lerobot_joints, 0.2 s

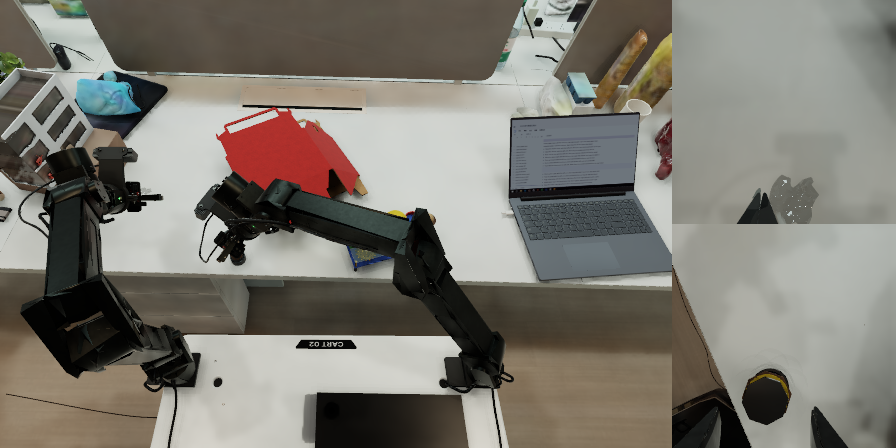R joints 64 131 119 -44 1 -1, 259 215 115, 25 49 -83, 89 -45 0, 45. L joints 29 74 58 -37 18 22, 329 421 162, 64 -1 -77, -1 -100 0, 0. Camera -177 4 869, 53 -1 -85, 0 -100 2
{"right_j1.pos": 63.9, "right_j2.pos": 130.7, "right_j3.pos": 118.5, "right_j4.pos": -43.6, "right_j5.pos": 1.3, "right_j6.pos": -0.6, "right_grip.pos": 50, "left_j1.pos": 28.6, "left_j2.pos": 73.8, "left_j3.pos": 58.2, "left_j4.pos": -36.7, "left_j5.pos": 18.4, "left_j6.pos": 22.4, "left_grip.pos": 0}

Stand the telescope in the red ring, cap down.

{"right_j1.pos": 63.8, "right_j2.pos": 132.7, "right_j3.pos": 120.9, "right_j4.pos": -43.0, "right_j5.pos": 0.8, "right_j6.pos": -1.3, "right_grip.pos": 50, "left_j1.pos": 28.6, "left_j2.pos": 73.8, "left_j3.pos": 58.2, "left_j4.pos": -36.7, "left_j5.pos": 18.4, "left_j6.pos": 22.4, "left_grip.pos": 0}
